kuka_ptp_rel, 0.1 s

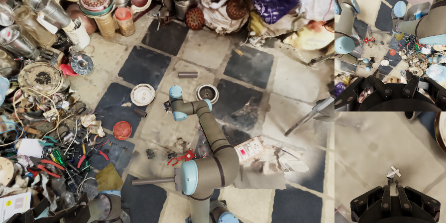R joints 96 -48 80 -122 -91 77, 698 -101 17, 0 0 -100, 94 34 0, 16. L joints 0 -107 32 -15 -62 -91, 258 225 724, 47 2 -88, -3 100 1, 87. Camera 320 -19 1151, 31 -3 -95, -7 -100 0

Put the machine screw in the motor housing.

R: PTP_REL {A1 0.00, A2 -0.01, A3 0.06, A4 -0.04, A5 0.00, A6 0.00}
